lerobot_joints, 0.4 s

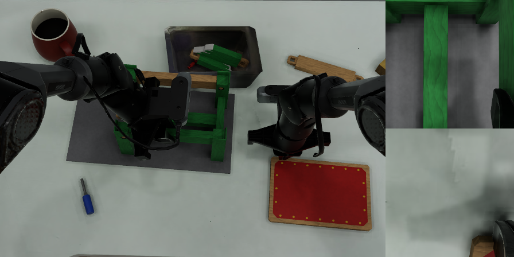R joints 23 144 -76 -4 29 29, 344 -140 15, -1 -1 -100, 0 -100 1, 0. L joints -21 132 -71 -41 32 106, 345 75 91, -3 -43 -90, -100 6 0, 14. Camera -23 23 955, 40 1 -92, 2 -100 0
{"right_j1.pos": 22.8, "right_j2.pos": 144.1, "right_j3.pos": -75.8, "right_j4.pos": -4.0, "right_j5.pos": 28.8, "right_j6.pos": 28.5, "right_grip.pos": 0, "left_j1.pos": -21.5, "left_j2.pos": 132.5, "left_j3.pos": -71.5, "left_j4.pos": -40.9, "left_j5.pos": 32.3, "left_j6.pos": 105.5, "left_grip.pos": 14}

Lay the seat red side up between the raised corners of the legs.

{"right_j1.pos": 21.8, "right_j2.pos": 141.0, "right_j3.pos": -75.7, "right_j4.pos": -3.5, "right_j5.pos": 31.0, "right_j6.pos": 27.2, "right_grip.pos": 0, "left_j1.pos": -21.5, "left_j2.pos": 132.7, "left_j3.pos": -72.1, "left_j4.pos": -39.2, "left_j5.pos": 33.2, "left_j6.pos": 104.8, "left_grip.pos": 0}
